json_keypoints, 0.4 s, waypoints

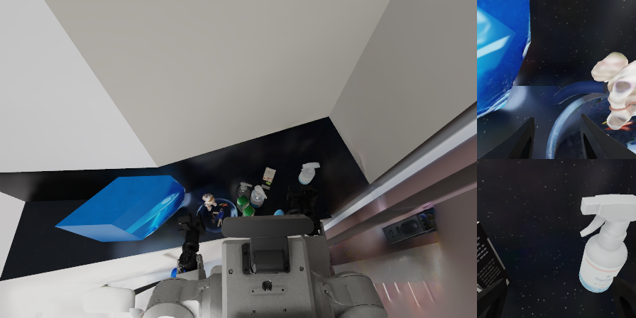R 451 -235 158, 93 3 -36, 3 -100 0, 89. L 332 241 167, 92 0 -38, 11 -96 25, 40. Camera 46 57 1301, 44 -1 -90, -3 -100 0
{"right": {"points": [338.8, -238.1, 201.2, 449.3, -180.1, 158.5, 452.5, -289.5, 158.4]}, "left": {"points": [221.4, 240.4, 212.9, 335.4, 211.9, 174.4, 329.0, 269.5, 159.4]}}

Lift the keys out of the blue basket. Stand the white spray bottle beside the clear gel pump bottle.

{"right": {"points": [343.4, -251.1, 190.2, 453.9, -193.2, 147.5, 457.0, -302.5, 147.4]}, "left": {"points": [203.6, 222.8, 219.7, 303.8, 182.8, 160.4, 306.9, 237.7, 154.5]}}
